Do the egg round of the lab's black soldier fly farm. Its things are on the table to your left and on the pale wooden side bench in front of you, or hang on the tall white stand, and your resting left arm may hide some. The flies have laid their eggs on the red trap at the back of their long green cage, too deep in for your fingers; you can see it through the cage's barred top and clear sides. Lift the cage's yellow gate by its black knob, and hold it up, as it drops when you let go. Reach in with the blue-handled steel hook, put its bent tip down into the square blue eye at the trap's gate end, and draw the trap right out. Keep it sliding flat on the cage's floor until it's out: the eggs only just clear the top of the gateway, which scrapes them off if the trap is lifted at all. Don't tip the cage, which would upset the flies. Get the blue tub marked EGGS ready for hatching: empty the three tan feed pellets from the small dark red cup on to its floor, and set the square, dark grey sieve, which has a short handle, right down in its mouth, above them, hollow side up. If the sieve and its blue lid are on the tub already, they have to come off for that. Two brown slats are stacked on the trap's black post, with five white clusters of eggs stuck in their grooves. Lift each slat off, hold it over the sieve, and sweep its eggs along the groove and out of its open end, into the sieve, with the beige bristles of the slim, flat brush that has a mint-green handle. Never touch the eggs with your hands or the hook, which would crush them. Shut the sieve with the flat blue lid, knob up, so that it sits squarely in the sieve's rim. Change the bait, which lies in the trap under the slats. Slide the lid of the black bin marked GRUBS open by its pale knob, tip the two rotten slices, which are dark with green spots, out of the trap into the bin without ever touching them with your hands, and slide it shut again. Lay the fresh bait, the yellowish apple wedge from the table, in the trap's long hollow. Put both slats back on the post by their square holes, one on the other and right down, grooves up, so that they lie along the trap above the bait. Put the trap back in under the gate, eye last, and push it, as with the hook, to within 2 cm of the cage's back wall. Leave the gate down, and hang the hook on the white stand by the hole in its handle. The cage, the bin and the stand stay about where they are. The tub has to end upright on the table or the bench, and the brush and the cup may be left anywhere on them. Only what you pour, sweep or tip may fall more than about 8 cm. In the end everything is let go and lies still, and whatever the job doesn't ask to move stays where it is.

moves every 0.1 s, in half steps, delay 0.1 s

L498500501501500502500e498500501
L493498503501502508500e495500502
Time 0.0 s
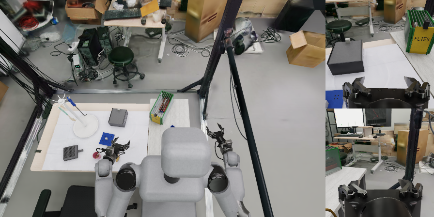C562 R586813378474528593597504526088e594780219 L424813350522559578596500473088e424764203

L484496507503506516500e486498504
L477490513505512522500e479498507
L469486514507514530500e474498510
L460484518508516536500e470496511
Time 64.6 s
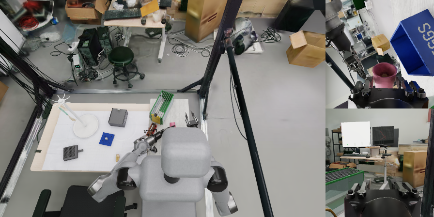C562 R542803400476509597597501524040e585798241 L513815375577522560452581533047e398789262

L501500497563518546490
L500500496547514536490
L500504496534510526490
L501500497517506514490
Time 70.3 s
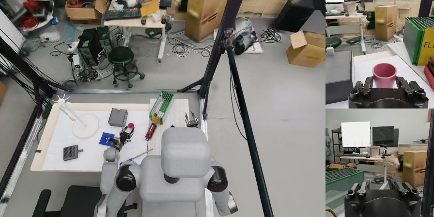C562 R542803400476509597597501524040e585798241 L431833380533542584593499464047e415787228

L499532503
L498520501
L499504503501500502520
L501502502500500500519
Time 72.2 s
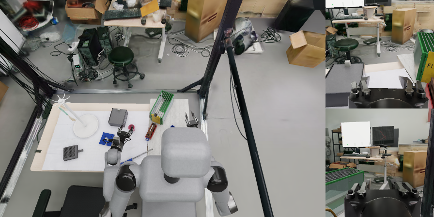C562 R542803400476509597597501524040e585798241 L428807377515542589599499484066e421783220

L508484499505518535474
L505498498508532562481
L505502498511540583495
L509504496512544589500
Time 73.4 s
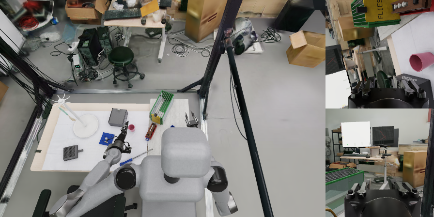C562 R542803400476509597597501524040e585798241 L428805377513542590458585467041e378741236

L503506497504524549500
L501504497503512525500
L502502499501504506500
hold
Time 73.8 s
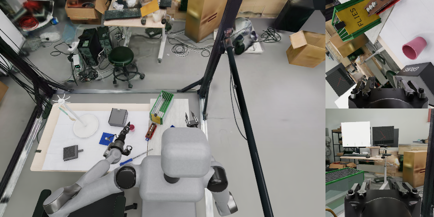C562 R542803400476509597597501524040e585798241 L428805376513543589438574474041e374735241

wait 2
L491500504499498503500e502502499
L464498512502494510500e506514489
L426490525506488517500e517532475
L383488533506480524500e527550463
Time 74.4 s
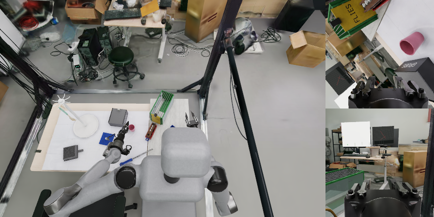C562 R542803400476509597597501524040e585798241 L421805379507542590434570472041e376738239

L346482537508470532500e536570459
L312478530508460536500e546590462
L289478514505452535500e560608468
L272482491500444533500e570622479
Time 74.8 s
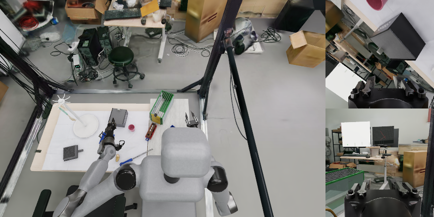C562 R542803400476509597597501524040e585798241 L385802383474537589428553456041e385755232

L267490465496436530500e581634499
L276504437494430525500e592640520
L301526410490426516500e600640542
L339548391486426508500e608634563
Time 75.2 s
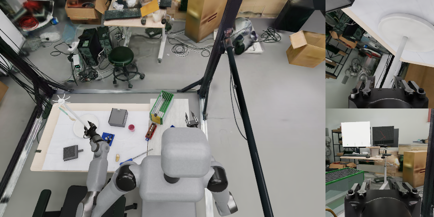C562 R542803400476509597597501524040e585798241 L340803370429532562448536422041e402780235

L384566385483428501500e610622584
L432582388478432495500e611606599
L479586404477438488500e609588609
L516584423477446484500e605568611
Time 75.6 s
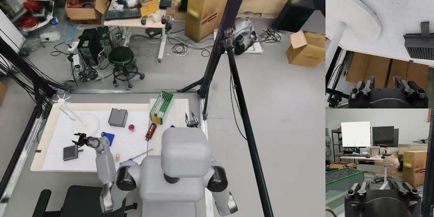C562 R542803400476509597597501524040e585798241 L324817346409539515492520402041e423801251

L542574443477456484500e596550606
L555558462478464486500e585532595
L557544476482474489500e571520580
L548528489487482491500e553510559
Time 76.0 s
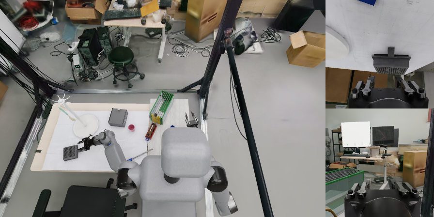C562 R542803400476509597597501524040e585798241 L333828337413546484520504402041e439809269

L532518494492488493500e530504537
L513506501e512502517
hold
hold
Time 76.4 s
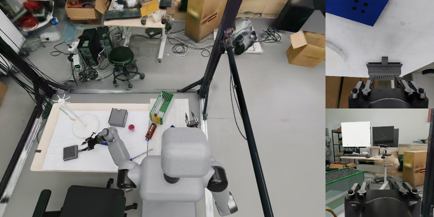C562 R542803400476509597597501524040e585798241 L337830336415548478525500403041e445810275

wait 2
L495508498
L491516495
L483528492
L475536489
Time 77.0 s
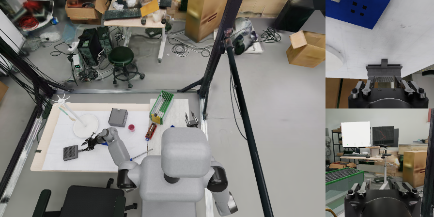C562 R542803400476509597597501524040e585798241 L336833336415548478525500403041e444810274

L475536489e476496485
L481528491e476496485
L482520495
L486520498
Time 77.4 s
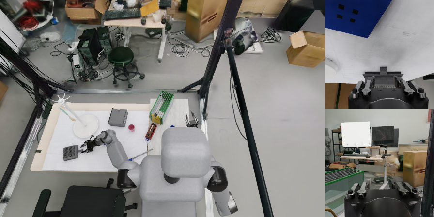C562 R542803400476509597597501524040e585798241 L332839334415548478525500403041e441810273

L488514497
L490510498
L493504499501500502467
L496500500500500500467
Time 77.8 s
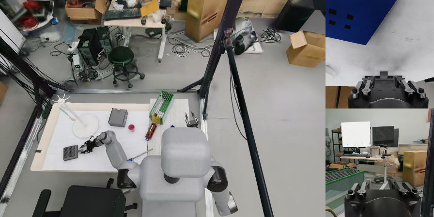C562 R542803400476509597597501524040e585798241 L331842334415548478525500403031e440810272

L497498499500500500476
L497498499500500500492
L498498501501500502492
L498498501503500501492
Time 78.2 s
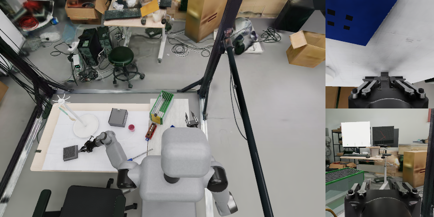C562 R542803400476509597597501524040e585798241 L331842334415548478525500403016e440810272

L498474501
L498450501
L493434499502510504490
L488436499503518507490
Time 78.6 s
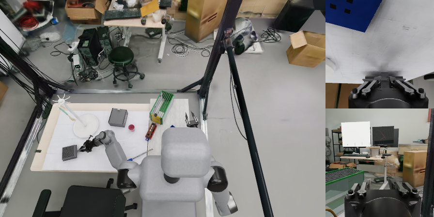C562 R542803400476509597597501524040e585798241 L330835334415549480522500403016e439809269

L484450490503526512490
L484464490504534514490e471474383
L485470482501536513490e460462369
L485466482501536513490
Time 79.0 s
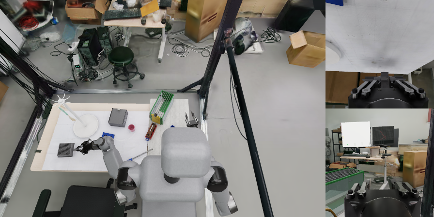C562 R542803400476509597597501524040e585798241 L327828332409542501500503400016e435805251

L485468487504534514490
L484468483502534514490e460432387
L484470483501534513490e454422389
L484468483499536513490
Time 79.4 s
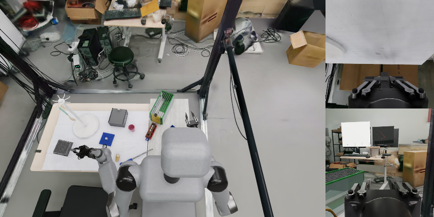C562 R542803400476509597597501524040e585798241 L324822331409534525475505403016e429794230

L486472484501534513490
L485472481501534513490
L484472483503534512490e477420434
L479474479501532513490e474422444
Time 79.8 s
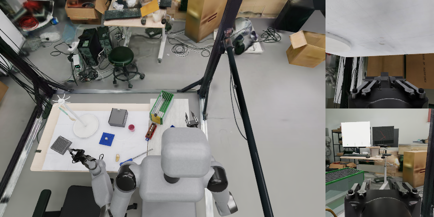C562 R542803400476509597597501524040e585798241 L322816329417526549450505413016e425779214

L480476480499534513490
L481476478501534513490
L482482480500524511490
L484488483500516509490
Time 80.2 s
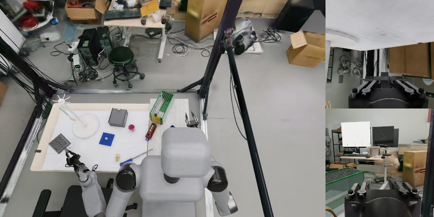C562 R542803400476509597597501524040e585798241 L319812326428519567432501427016e421768207

L493492494502508504490
L493496494
hold
hold
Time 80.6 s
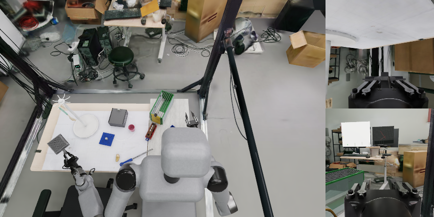C562 R542803400476509597597501524040e585798241 L318811326430517570429500429016e422767206

L500498500515496484490
L500498500530492469490
L500498500551488448490
L501496502568484432490
L498494501574480427490
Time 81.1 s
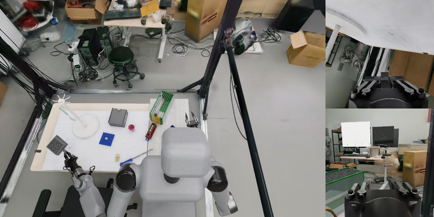C562 R542803400476509597597501524040e585798241 L318812326431519570444549433016e427773208

L497494499574480427490
L498494501574480427490e538544527
L497492499574480427490e533538525
L500498500573482428490
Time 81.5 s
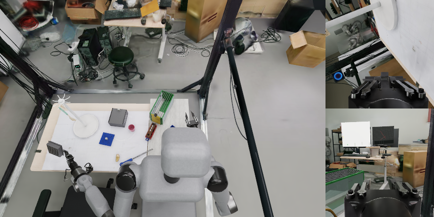C562 R542803400476509597597501524040e585798241 L318812326431519570495595469016e436783214

L501496502573480428490
L498494501574480425490
L501490502574482427490e525528530
L499490503575480429490e520522524
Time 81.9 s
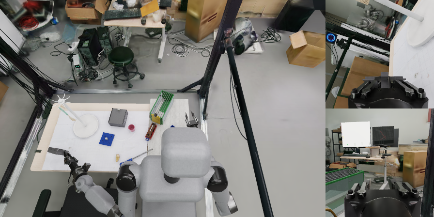C562 R542803400476509597597501524040e585798241 L319812326432519571548585524016e444792222

L501498502573480428490
L502498504573482428490
L500492500574482427490
L497492499558484443490e517520532
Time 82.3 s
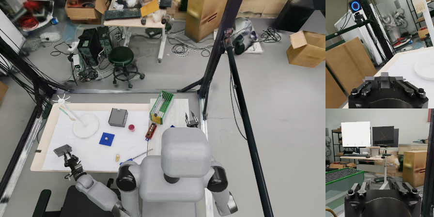C562 R542803400476509597597501524040e585798241 L319812327433519571574525563016e448797228

L498494501541488460490e508508514
L503508501520496480490
L503520501506498495490
L504540494
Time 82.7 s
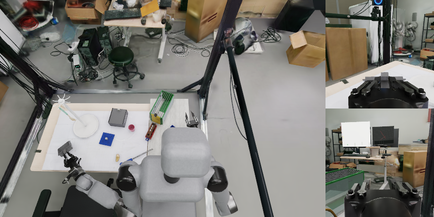C562 R542803400476509597597501524040e585798241 L319813326432518571572500569016e450799231

L508548494e494484472
L513544490e491476460
L517538488
L517530488
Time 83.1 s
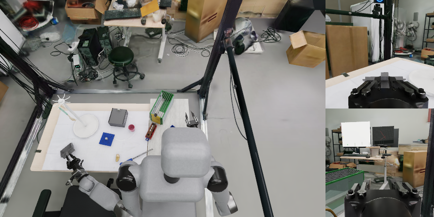C562 R542803400476509597597501524040e585798241 L321820325432517571572500569016e450796227

L518534485e496478467
L519540483e490470458
L519548483
L517548484
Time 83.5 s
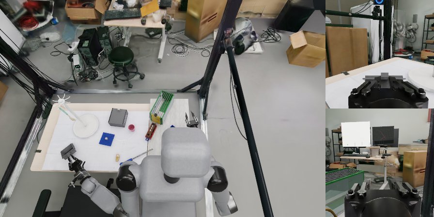C562 R542803400476509597597501524040e585798241 L323823323432515571572500569016e449793222

L519548483e489478472
L519550483e484470464
L519550483
L519546483
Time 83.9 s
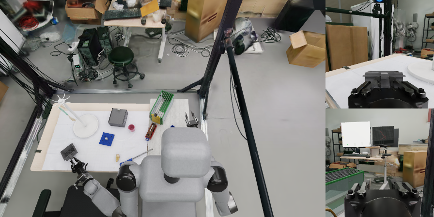C562 R542803400476509597597501524040e585798241 L325829320432516571572500569016e447789218

L519544483e486478478
L516540486e474470472
L513534490
L508522494497502499525
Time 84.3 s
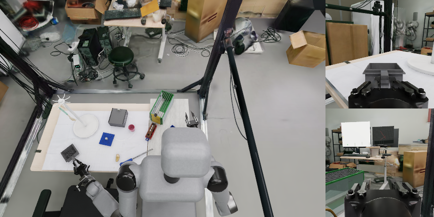C562 R542803400476509597597501524040e585798241 L327834318432517571572500569016e445786215

L507514497499502498525e492492493
L504506498500500500521e492492493
L500502500498500501506
hold
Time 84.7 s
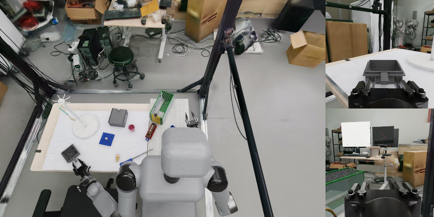C562 R542803400476509597597501524040e585798241 L328836317432517571572499569039e444785213

hold
hold
L511478491499500498500
L520454482497500497500
L519450478488500488506e485426439
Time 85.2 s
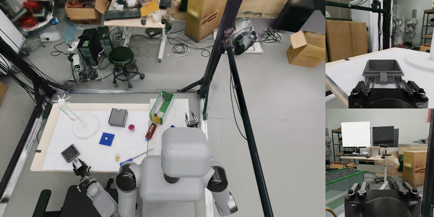C562 R542803400476509597597501524040e585798241 L330833316432520571572500569039e443780210

L517460484478500479506e457406434
L519462494472504477500
L522462495474504477500
L516460491474502477500e448420468
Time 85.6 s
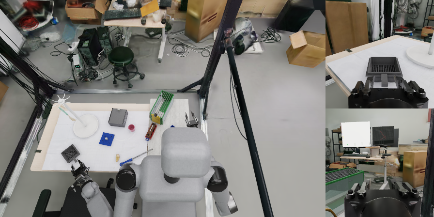C562 R542803400476509597597501524040e585798241 L333828311438544565572499570045e437766200

L514460492474502477500e440418474
L512468497479504483500
L507474497486502489500
L504486498493500494500
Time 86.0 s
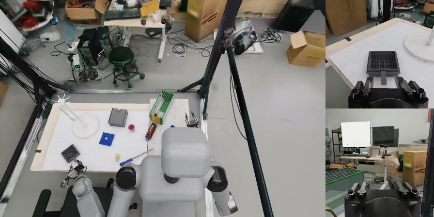C562 R542803400476509597597501524040e585798241 L336822309446561557572499569045e429754197

L501490502e485476496
Le488480497
hold
hold
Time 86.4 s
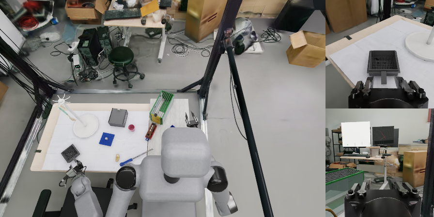C562 R542803400476509597597501524040e585798241 L335821309446562557572499569045e427752196

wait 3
L494510507503500501495
L490520511503500503495
L481538517503500503500
L477548521504500505500e474528520
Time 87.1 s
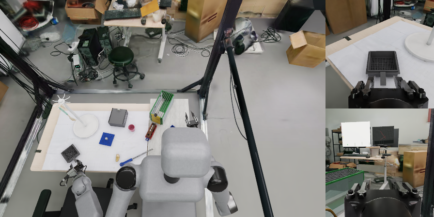C562 R542803400476509597597501524040e585798241 L334824312445560558572499569041e426754198

L475552522504500505500e476532524
L478554519503500503500
L481542515
L484532514
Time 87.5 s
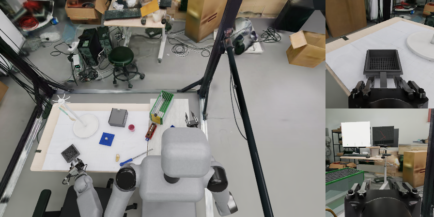C562 R542803400476509597597501524040e585798241 L330834316443556560572499569041e422760202

L489520509
L492516506
L494510501500500500467
L497504499501500502467
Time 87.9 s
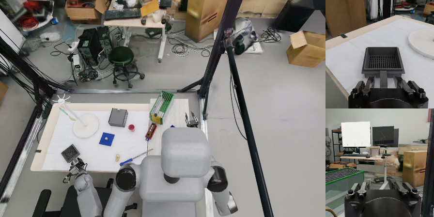C562 R542803400476509597597501524040e585798241 L328837318443556560572499569031e420762204

L499502498501500502476
L499504498500498500492
L499502498499498498492
L499502498499500498492
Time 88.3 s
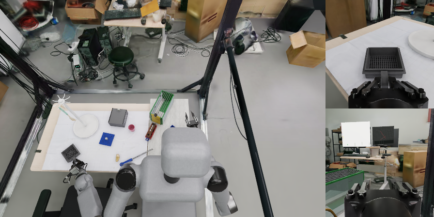C562 R542803400476509597597501524040e585798241 L328836318443556560572499569016e420762204

L501486497
L500470496
L498434501
L496408502e513484485
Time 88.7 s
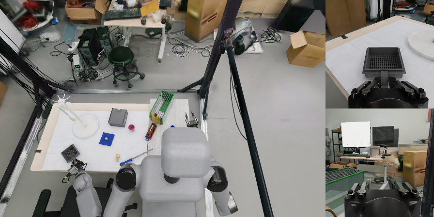C562 R542803400476509597597501524040e585798241 L328832317444557560572498569016e420760203

L497394503e515480484
L499394503
L497416503
L497438503
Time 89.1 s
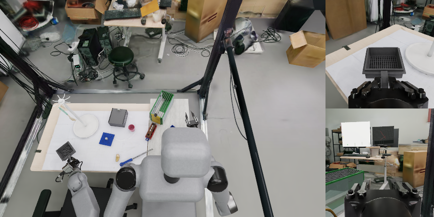C562 R542803400476509597597501524040e585798241 L328813318444557560572499569016e422756200

L499470503e490474493
L499484503e491478495
L501496502
L502496504
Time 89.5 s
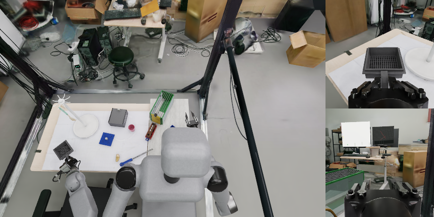C562 R542803400476509597597501524040e585798241 L328810317443557560572499569016e421753199

L502496504
L502496504
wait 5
L515500528501508502490e491502504
L567502599503530503490e464504518
L650506685507562501490e431506538
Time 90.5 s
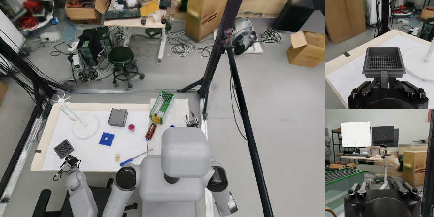C562 R542803400476509597597501524040e585798241 L332809325447555565578500563016e417753202

L741506736511592500490e404506559
L668504648506560499490e436504542
L713506625504570500490e428498555
L817510624503604503490e403490581
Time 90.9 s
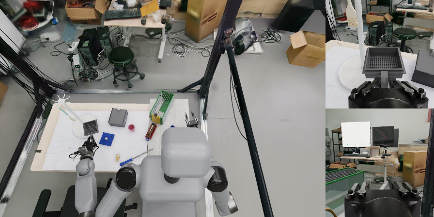C562 R542803400476509597597501524040e585798241 L371810360487551585599499516016e402753211

L746504584504578498490e428492563
L745510523501578502490e434486567
L805526472498604505490e417476593
L727512468498576501490e442482570
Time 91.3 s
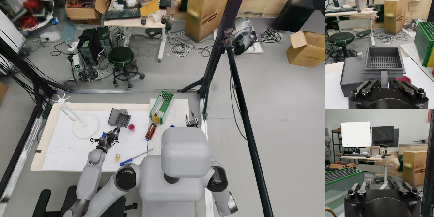C562 R542803400476509597597501524040e585798241 L432812369544550574586501448016e387750225

L677520426495568502490e453478565
L685530385493582508490e448470579
L669528369490578507490e452468579
L590518409493546503490e473480547
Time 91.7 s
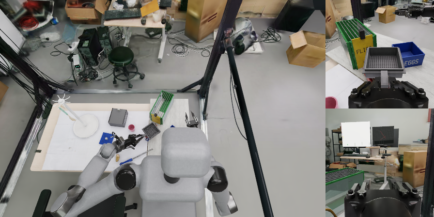C562 R542803400476509597597501524040e585798241 L465817349572555541549500413016e377745239

L533508461496518502490e489492520
L507504492
hold
hold
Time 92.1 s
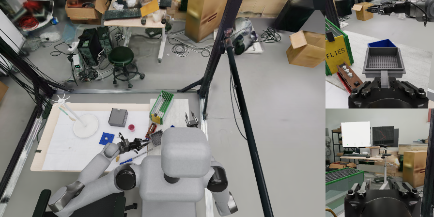C562 R542803400476509597597501524040e585798241 L470818344575556535542499409016e374743244

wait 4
L512502503502496499490
L525502506504492498490
L547502507505486498490
L560502512507480497490
